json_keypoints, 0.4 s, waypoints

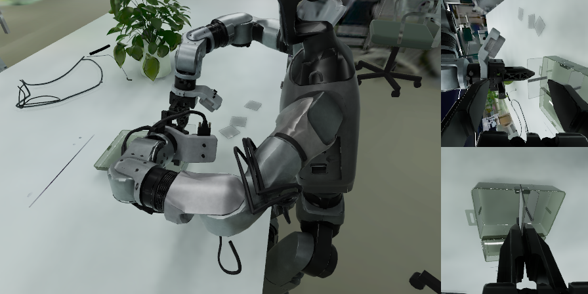R 290 -20 128, 11 15 -98, -10 99 14, 1. L 242 74 195, 0 -93 -37, 3 37 -93, 66. Camera 48 526 563, 19 -73 -65, -97 -25 0
{"right": {"points": [276.7, -37.9, 245.8, 291.4, -30.6, 126.4, 289.3, -10.0, 129.3]}, "left": {"points": [242.1, 185.7, 240.3, 242.9, 90.6, 155.4, 240.1, 58.3, 235.5]}}

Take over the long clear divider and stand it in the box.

{"right": {"points": [292.7, -30.3, 230.6, 309.5, -35.2, 111.4, 308.5, -15.2, 112.2]}, "left": {"points": [239.2, 191.8, 239.5, 239.3, 96.7, 154.2, 235.1, 64.1, 235.7]}}
